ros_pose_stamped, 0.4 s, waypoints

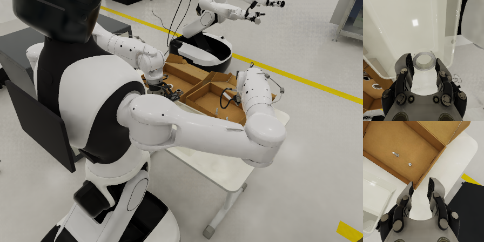R 528 -288 175, 46 25 -85, 47 -88 0, 33. L 311 42 116, -12 -15 -98, -98 18 10, 50. Camera -307 -582 879, 57 44 -69, 61 -79 0
right_pose: {position: {x: 0.5279, y: -0.2881, z: 0.1747}, orientation: {x: -0.933, y: -0.235, z: -0.266, w: 0.068}}
right_gripper: {position: 0.0329}
left_pose: {position: {x: 0.3114, y: 0.0425, z: 0.1160}, orientation: {x: 0.640, y: -0.762, z: 0.019, w: 0.097}}
left_gripper: {position: 0.0504}

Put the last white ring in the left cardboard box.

right_pose: {position: {x: 0.5278, y: -0.2880, z: 0.1744}, orientation: {x: -0.933, y: -0.234, z: -0.266, w: 0.068}}
right_gripper: {position: 0.0342}
left_pose: {position: {x: 0.4188, y: 0.1385, z: 0.1643}, orientation: {x: 0.802, y: -0.589, z: 0.044, w: 0.087}}
left_gripper: {position: 0.0099}
